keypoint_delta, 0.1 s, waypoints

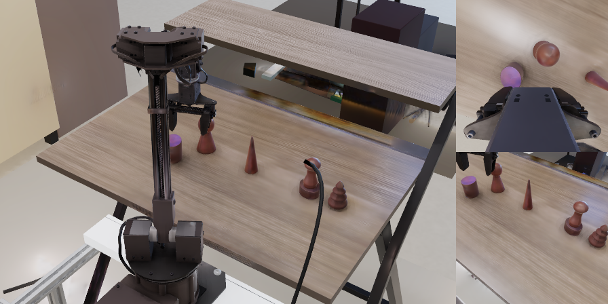R -71 595 910, -1 100 0, 98 1 -20, 49. Camera 680, 0 59 81, 100 0 0

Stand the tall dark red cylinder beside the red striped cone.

R482505509496500503506500504
